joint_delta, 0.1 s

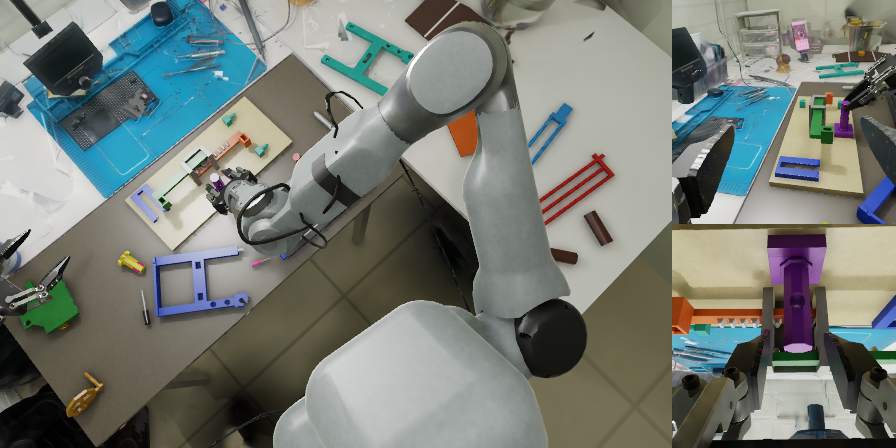R joints -123 -77 80 113 -28 -15 -52, 529 34 87, 70 15 -70, -21 98 0, 38. L joints 128 16 -70 -73 -97 -22 71, 526 328 213, 41 -90 -17, -91 -42 0, 79. Camera 98 34 1074, 22 -14 -96, -55 -84 0

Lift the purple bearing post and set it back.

R485507510498485508487501 L500500500500500500500501
